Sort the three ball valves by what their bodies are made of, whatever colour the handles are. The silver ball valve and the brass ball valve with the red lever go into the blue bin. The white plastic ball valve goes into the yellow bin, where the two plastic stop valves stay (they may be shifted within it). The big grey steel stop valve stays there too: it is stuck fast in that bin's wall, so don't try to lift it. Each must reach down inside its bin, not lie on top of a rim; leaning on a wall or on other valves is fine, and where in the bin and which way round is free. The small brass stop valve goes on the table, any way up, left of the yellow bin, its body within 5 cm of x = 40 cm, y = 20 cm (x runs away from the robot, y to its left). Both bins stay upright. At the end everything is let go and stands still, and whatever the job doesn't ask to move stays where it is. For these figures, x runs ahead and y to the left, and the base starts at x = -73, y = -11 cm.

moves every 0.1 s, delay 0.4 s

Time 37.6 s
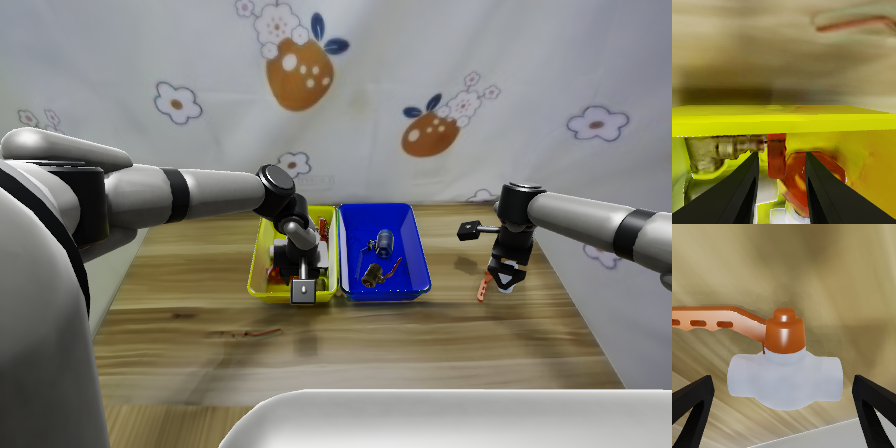C546 R597653359517598489551501586089e599560292 L481648349480598497403480489029e443546300

R503507499 L501505501
R502504499 L501503501
R502502499 L502501502
L501500502
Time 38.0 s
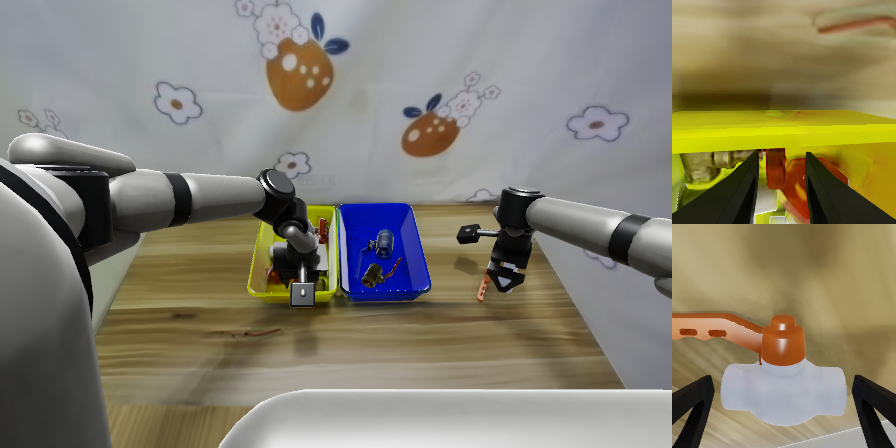C546 R598656359517598489551501586089e598562292 L480651349480598497403480489029e444548300

R502500499 L501500502
R502500499 L502499502
L502499502
L501499502
